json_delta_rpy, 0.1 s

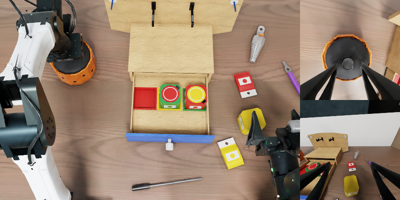R 242 -245 193, 100 5 -7, 5 -100 -2, 91. L 459 284 95, 24 0 -97, 8 -100 2, 54. Camera 11 34 915, 35 2 -94, 1 -100 -2

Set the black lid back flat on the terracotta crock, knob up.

{"left": {"position": {"x": -0.4, "y": -0.6, "z": 0.2}, "grip": 0.60}}
